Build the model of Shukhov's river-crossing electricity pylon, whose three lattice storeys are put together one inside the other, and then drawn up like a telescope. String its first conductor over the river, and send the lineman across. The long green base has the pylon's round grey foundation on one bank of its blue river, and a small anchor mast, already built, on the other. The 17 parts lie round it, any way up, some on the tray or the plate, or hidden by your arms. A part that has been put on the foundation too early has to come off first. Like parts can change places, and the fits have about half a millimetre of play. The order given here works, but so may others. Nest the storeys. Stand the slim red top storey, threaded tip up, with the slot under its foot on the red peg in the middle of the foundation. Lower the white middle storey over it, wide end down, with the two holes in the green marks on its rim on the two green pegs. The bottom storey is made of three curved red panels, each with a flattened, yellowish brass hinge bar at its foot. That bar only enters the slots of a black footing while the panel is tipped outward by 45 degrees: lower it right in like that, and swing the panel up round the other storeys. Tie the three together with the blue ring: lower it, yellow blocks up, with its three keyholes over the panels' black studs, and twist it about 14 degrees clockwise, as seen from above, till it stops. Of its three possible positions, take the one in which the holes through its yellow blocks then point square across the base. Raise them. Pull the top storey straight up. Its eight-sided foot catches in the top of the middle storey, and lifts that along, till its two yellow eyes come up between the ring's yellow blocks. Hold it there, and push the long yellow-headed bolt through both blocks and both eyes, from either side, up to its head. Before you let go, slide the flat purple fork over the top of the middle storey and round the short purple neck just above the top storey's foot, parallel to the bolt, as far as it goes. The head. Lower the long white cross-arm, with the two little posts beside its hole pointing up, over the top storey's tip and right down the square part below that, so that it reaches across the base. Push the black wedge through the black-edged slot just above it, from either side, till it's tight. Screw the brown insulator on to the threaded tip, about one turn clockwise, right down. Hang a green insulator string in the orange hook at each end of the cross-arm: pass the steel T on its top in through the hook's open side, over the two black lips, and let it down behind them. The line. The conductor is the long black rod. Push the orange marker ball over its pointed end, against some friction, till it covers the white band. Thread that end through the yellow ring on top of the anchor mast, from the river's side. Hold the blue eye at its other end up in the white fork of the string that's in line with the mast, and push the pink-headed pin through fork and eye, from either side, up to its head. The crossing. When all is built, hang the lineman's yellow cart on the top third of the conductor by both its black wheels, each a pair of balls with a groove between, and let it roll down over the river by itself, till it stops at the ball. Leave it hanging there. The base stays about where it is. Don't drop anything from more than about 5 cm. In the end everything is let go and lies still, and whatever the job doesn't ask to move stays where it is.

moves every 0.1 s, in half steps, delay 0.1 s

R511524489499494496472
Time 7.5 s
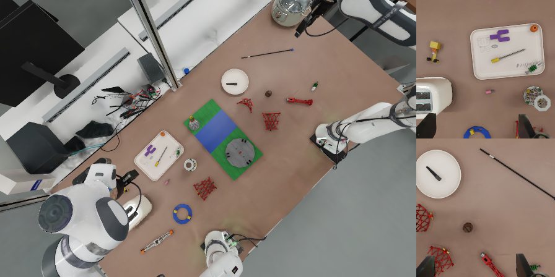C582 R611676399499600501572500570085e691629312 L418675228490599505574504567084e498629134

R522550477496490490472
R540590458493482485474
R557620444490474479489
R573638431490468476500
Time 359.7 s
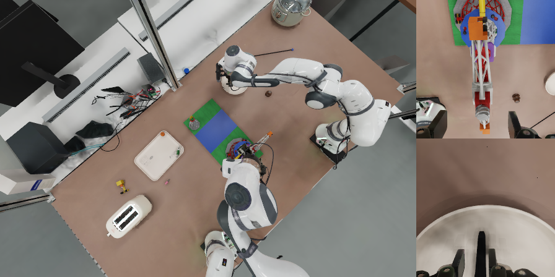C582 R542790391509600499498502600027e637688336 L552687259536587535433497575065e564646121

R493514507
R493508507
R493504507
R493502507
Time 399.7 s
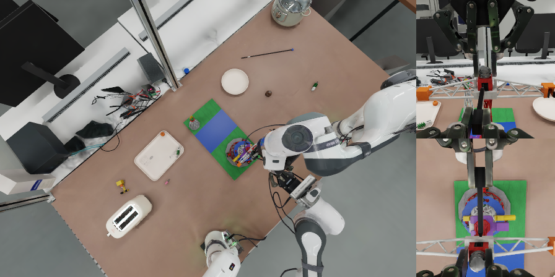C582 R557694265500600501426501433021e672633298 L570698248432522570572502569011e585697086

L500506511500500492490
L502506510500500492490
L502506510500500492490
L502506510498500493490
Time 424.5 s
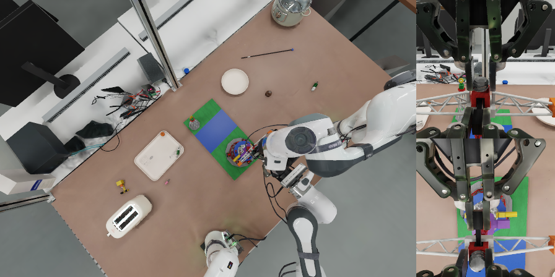C582 R558694266498600504426501433021e674632297 L563699259434526570572498569011e586687095

R539498448489498495490 L463504518
R539498448487498493490 L462504516
R539498448487498493490 L462504516
R537498447489498492490 L462504516
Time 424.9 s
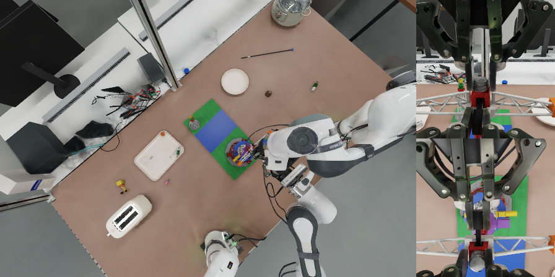C582 R558694266497600504426500433021e675632297 L563699259434526570573498569011e586686095

R537498447489498492490 L462504516
R537498447489496492490 L462504516
R537498447489496492490 L462504516
R537498447489496492490 L462504516
R537498447489496492490 L462504516
R537498447489496492490 L462504516
R537498447489496492490 L462504516
R537498447489496492490 L462504516
R537498447489496492490 L462504516
R533498451489496492490 L465502513
R529500459489496492490 L469502512
R525500463489496492490 L473502510
R522500469489496492490 L476502507
R518502473489496492490 L480502506
R514502477489496492490 L485502504
R514502477489496492490 L485502504
R511502483489496492490 L486502503
R507502487489496492490 L490500502
R505502489489496492490 L490500502
R503502494489496492490 L494500500
R500504497489496492490 L497500497
R499504499489496492490
R499504499489496492490
R499504499489496492490
R499504499489496492490
R499504499489496492490
R499504499490496493490
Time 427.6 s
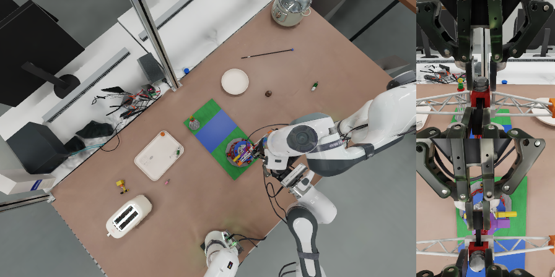C582 R558694266498600502426500433021e675632297 L563699259434526570573498569011e586686095

R499504499493496493490
R499502499496496496490
hold
hold
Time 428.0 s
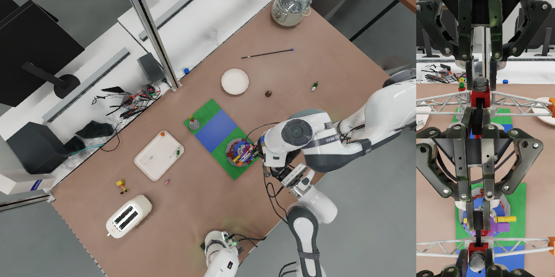C582 R558694266501600498427499432021e673633298 L563699259433527570572499569011e586686095

hold
hold
hold
hold
R500502500501502501540 L499500499500500500534
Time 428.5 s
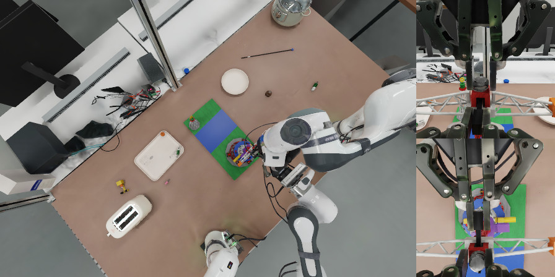C582 R558694266501600498427499432021e672633298 L563699259433527569572499570011e586686095

R500502500501502501540 L500500500500500500534
R500502500501502501540 L500500500500500500534
R503504503503502500533 L497500500500500500524
R503484506503502500521 L504496487500498500513
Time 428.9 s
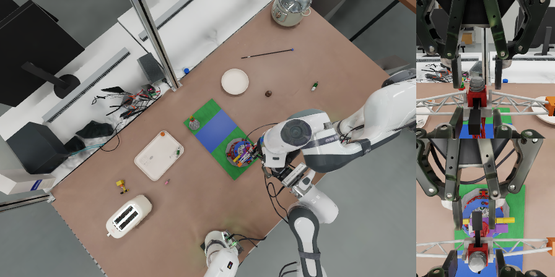C582 R557694265501600498427499431055e672633298 L564699259434527570572499569044e586686095

R502464507503502500509 L515492476
R502444507 L526488464
R503428508 L533482457
R510420524503506500500 L537478450
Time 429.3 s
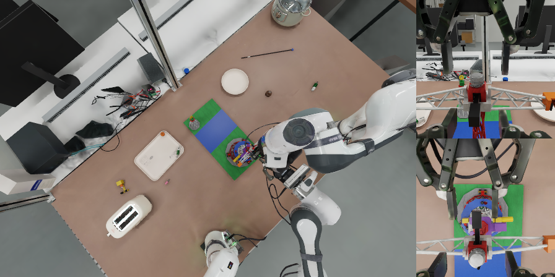C582 R558689265500600498427498431064e672633298 L567699256434528569572499569045e585686093

R513420538501510499500 L539474448
R531464577503520497500 L536474451
R551504608503530497500 L532474456
R571542636503538497500 L517480471
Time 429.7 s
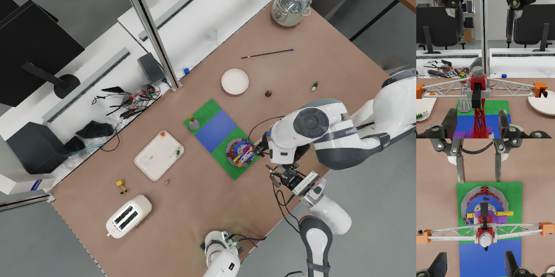C582 R559681271500600497424498435064e675632298 L574696248434529569572500569045e583685088

R590566654504542499500 L504484484506498503500
R601580660508542500500 L494488494506498503500
R608586658510542501500 L491490497506496503500
R608590653510540501500 L490490496506496503500
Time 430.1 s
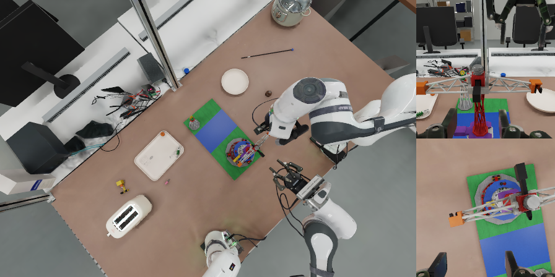C582 R566688290501600496413498450064e684629297 L576695247434529570573500569045e582685086

R607592645509540503500 L490490496506496503500
R603596641507538501500 L491490497506498503500
R600600639504538501500 L493492499506498503500
R597604633504536501500 L493494499506498503500
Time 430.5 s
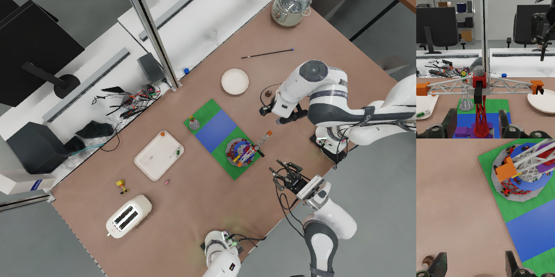C582 R577701313500600498405500468064e695627292 L575695247434529569572500569045e582685086

R592606629504536501500 L496496499
R590608623504534501500 L496496499
R588610619504534501500 L496496499
R585612616503534500500 L494498500
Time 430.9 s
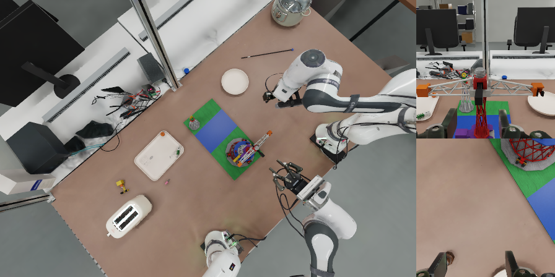C582 R587718333500600499401500486064e698627292 L575694246433527569572499569045e583686086

R584616615503534500500
R578620612503532500500
R572628609504532499500
R567636606503530497500
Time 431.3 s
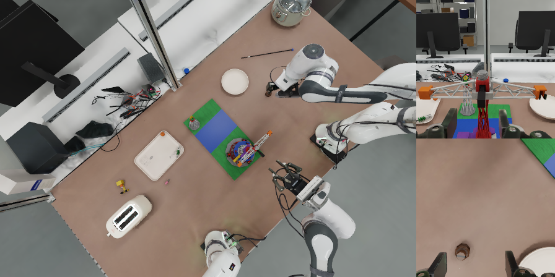C582 R598734351498600499400498502064e698627295 L574694246432526569571499570045e583688086

R564640607504530496500 L503502503
R557634597504528496500 L503504503
R549624587503524494500 L503504503
R539600566501520496500 L503504503
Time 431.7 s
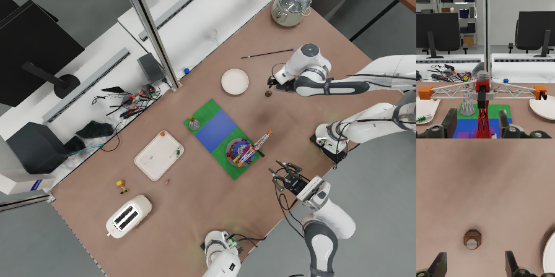C582 R607756368497600500402497518064e691628305 L574694246432526569571499570045e583688086

R530578552501516496500 L503504503
R520548531503510497500 L504504501
R514522517504506496500 L504504501
R507506507504504496500 L504504501
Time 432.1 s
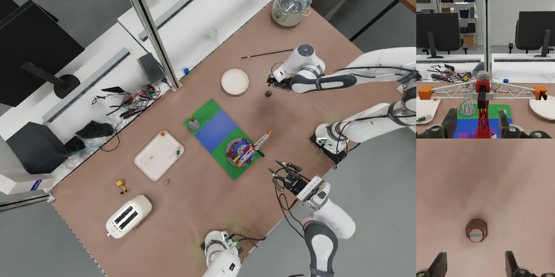C582 R610765374497600499403498523064e687630313 L574694246432526569571499570045e583688086

R507498504504502496500 L504504501
R506498503 L504504501
R506498503 L504504501
R506498503 L504504501
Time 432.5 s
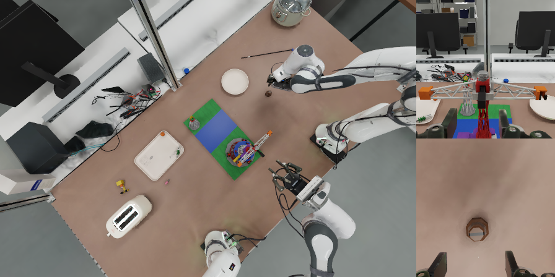C582 R611766374498600500403498524064e687630313 L574694246432526569571499570045e583688086

R503498500 L504504501
R503498500 L504504501
R503498500 L501504501
R503498500 L501504501
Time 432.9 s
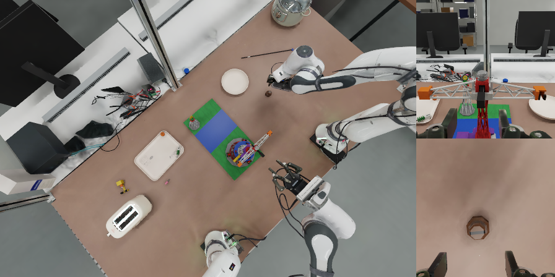C582 R611766374499600501403499524064e687630313 L574694246433526569572499570045e583688086

R503498500
hold
hold
hold
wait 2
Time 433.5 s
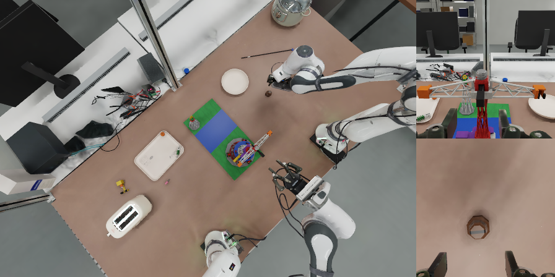C582 R611766375499600501403499524064e687630313 L575694246433526569572499570045e583687086

hold
hold
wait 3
R501522493500498500500
R501548487500494500500
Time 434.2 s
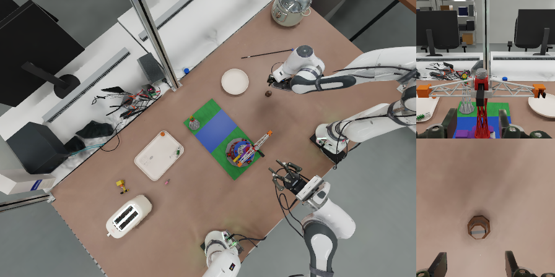C582 R611766375499600501403499524064e687630314 L575695246433527569572499570045e583687086

R501574484499492499500
R498592482500492500500
R494590486
R491584489
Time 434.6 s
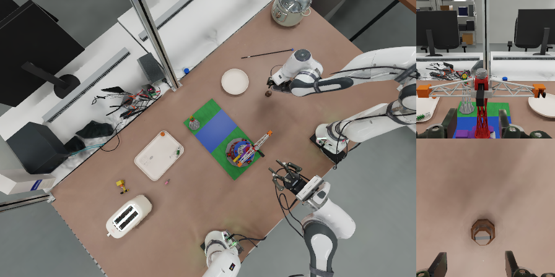C582 R612772373501600502402501520064e685631316 L575695246433527569572499570045e583687086

R490572493
R490560496
R491550497
R493544499
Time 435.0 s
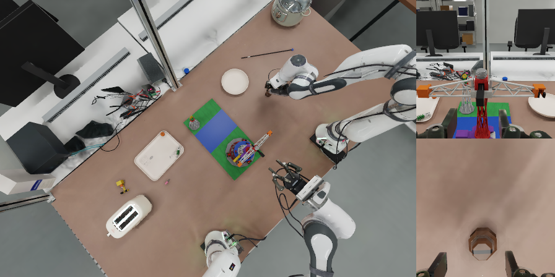C582 R612780372501600501402501519064e682633321 L575695246433527569572499570045e583687086

R493542502
R493540502
R493542502
R494542500
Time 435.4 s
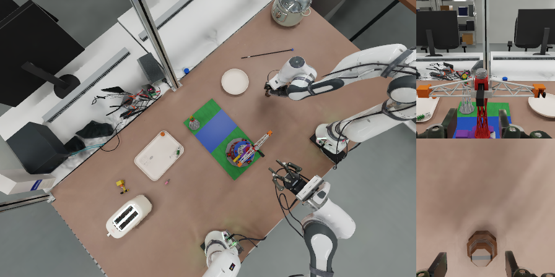C582 R612783372501600501402501519064e680634323 L575695246433527569572499570045e583687086

R494538500
R493532502
R493526502
R493522502
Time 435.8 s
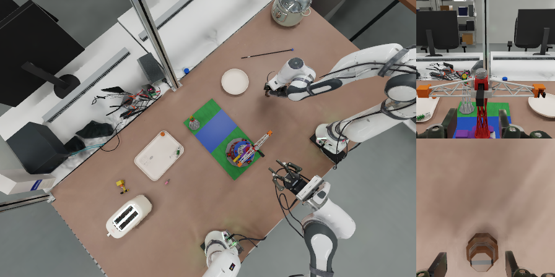C582 R612785372501600501402501519064e679635324 L575695246433527569572499570045e583687086

R493522502
R493522502
R494520500
R496516499
